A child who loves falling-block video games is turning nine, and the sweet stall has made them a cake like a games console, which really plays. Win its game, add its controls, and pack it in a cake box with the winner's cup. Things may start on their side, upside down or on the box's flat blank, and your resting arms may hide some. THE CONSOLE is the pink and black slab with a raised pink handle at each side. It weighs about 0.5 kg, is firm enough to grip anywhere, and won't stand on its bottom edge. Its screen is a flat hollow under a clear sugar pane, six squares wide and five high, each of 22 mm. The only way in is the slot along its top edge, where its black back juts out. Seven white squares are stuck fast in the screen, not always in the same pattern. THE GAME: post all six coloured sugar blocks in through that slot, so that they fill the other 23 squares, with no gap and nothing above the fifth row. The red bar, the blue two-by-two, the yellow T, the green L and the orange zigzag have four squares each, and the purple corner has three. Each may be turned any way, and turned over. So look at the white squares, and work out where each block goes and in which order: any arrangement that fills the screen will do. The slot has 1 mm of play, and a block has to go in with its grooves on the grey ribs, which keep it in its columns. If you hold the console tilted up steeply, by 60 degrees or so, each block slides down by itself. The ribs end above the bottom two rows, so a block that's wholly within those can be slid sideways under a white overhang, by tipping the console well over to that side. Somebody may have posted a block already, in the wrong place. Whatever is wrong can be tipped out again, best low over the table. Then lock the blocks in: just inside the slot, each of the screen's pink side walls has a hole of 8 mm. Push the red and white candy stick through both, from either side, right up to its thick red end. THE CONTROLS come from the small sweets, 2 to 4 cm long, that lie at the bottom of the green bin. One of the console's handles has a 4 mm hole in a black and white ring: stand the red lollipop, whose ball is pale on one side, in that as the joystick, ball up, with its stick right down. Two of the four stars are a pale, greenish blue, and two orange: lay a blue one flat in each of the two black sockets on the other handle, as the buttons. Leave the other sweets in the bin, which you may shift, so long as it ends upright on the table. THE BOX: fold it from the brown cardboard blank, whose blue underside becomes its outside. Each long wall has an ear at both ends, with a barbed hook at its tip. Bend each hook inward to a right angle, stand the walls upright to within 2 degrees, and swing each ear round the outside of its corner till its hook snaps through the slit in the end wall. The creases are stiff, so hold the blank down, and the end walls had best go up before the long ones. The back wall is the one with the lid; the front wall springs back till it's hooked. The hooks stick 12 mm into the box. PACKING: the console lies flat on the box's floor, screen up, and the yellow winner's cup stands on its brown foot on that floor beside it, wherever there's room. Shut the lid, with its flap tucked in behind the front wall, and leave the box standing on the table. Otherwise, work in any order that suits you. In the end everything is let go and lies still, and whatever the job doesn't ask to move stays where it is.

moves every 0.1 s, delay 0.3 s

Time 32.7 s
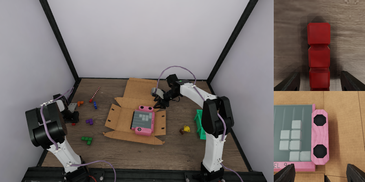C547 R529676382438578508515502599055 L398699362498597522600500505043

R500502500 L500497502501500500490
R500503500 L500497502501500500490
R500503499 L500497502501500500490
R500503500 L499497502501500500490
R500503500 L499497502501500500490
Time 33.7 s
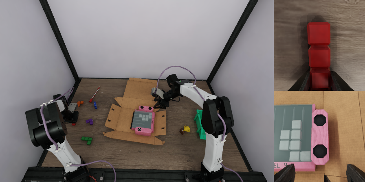C547 R529676382438578508515502599056 L398699362498597522600500506020

R500502500 L524450509502517501500
R500503499 L536459511502524501500
R500502500 L543473509500529500500
R500503500 L544485507499530499500
R500502500 L543490507499531498500
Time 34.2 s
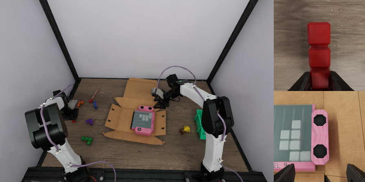C547 R529676382438578508515502599056 L401691365499597523600501499020

R500502500 L542489510501531498500
R500502500 L542489512501531498500
R500503499 L543491512501531498500
R500503499 L544493511500532498500
R500502499 L544495510499532498500
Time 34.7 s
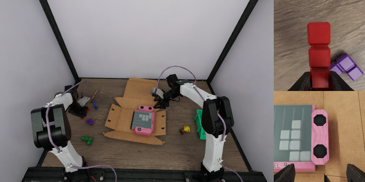C547 R529676382438578508515502599056 L416687368507598521594501465020

R500502500 L543495509499532498500
R500503500 L543494509499531498500
R500503499 L543494508499531498500
R500502500 L543494508499531498500
R500502500 L543495508499532497500
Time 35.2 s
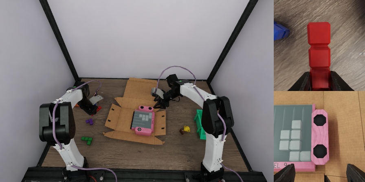C547 R529676382438578508515502599056 L432687372514598517575501434020

R500503500 L543495507498532497500
R500503499 L543495506498532497500
R500503500 L544494505498532498500
R500502499 L544494504498532498500
R500502500 L543494504497532498500
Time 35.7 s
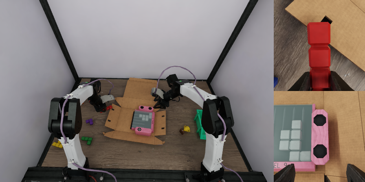C547 R529676382438578508515502599056 L448686377519598512548501412020

R500502499 L542495503497532497500
R500502499 L541497502496531497500
R500503500 L541498500496531498500
R500502500 L532508497496525498500
R500502499 L523517493496518498500
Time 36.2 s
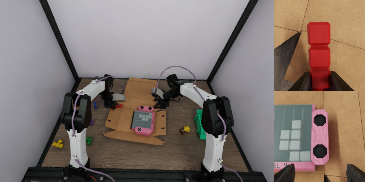C547 R529676382438578508515502599056 L464686382522597505513502401020

R500502499 L513522490496511498500
R500502500 L506516492496507498500
R500503499 L508514493497505498500
R500502499 L511512494498504497500
R500502500 L513511494498503497500
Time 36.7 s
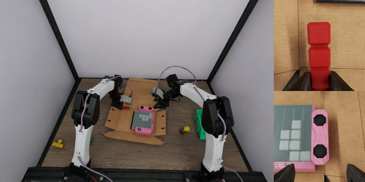C547 R529676382438578508515502599056 L474690383522598498490500401020

R500502500 L512510493498503497500
R500502499 L512508494498502497500
R500502500 L511508494497501497500
R500502500 L511508494497500498500
R500502499 L512508493497500498500
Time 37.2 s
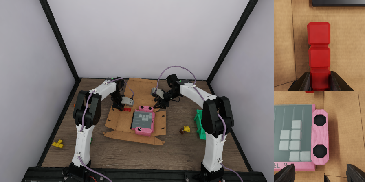C547 R529676382438578508515502599056 L476693382522598498487501401020

R500502499 L511508493497500498500
R500502499 L508507493497500498500
R500502499 L504506494496500498500
R500503499 L502505494496500498500
R500502500 L502505494496500498500
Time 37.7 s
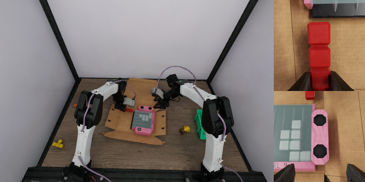C547 R529676382438578508515502599056 L480694382522597499486502401020

R500502500 L502504494496500498500
R500502499 L502503494496500498500
R500502499 L502503494496500498500
R500502500 L503503494497500498500
R500502500 L503503494497500498500
R500502500 L503502494497500498500
R500503499 L502502494496500498500
R500502500 L502502494496500498500
R500502500 L502502494496500498500
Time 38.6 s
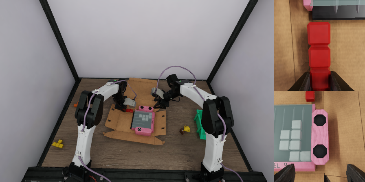C547 R529676382438578508515502599056 L480695382522597498486502401020

R500502499 L502502494496500498500
R500502499 L502502494496500498500
R500502500 L502502494497500498500
R500502500 L502500496
R500502499 L501499497
R500502499 L500499497
R500502500 L500499497
R500502500 L500499497
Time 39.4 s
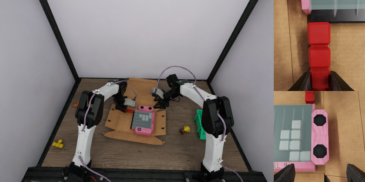C547 R529676382438578508515502599056 L481696382524597497486500401020

R500502499 L500500497
R500502499 L499500498
R500502500 L499500498
R500502499 L499500498
R500502500 L499500498
R500502500 L499500498
R500502500 L499500498
R500502500 L500500498
R500502500 L500500498
R500502500 L499500498
R500502499 L499500495
R500502499 L498500492
R500502499 L499500492
R500502500 L499496497
R500502500 L501492502
R500502500 L501491503503500499500
L501491503503500499500
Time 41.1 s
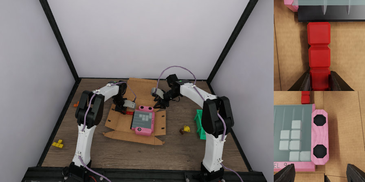C547 R529676382438578508515502599056 L480698379523597493486497401020

L501491503503500499500
L501491503503500499500
L501491503503500499500
L501491503503500499500
L501491503503500499500
L501491503503500499500
L501491503
L501492502
L500495501
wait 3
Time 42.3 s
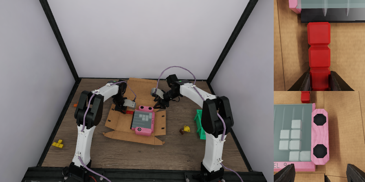C547 R529676382439579507515503599056 L480696379524597495486499401020

L501501500
L502500502
L502500502
L502500502
L502500502
L502500502
L502500502
L502500502
L501500503
L501500503
L501500503
L501500503
L501500503
L501500503
L501500503
L501500503
L501500503
L501500503
L501501503
L501501502
L501501502
L500502501
L500502501
L500502501
L500502501
L501502501
L500502501
L504503502
L508504503499502501500
L513504501
L516506499
L514510493497500501500
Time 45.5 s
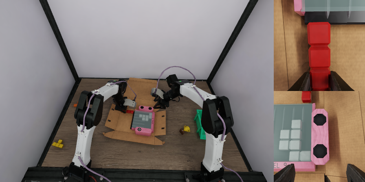C547 R529676382439579507515503599056 L481695380525597497486500401020

L514510492497500501500
L516510491497500501500
L513510492497501501500
L513510492496501501500
L512509493497501500500
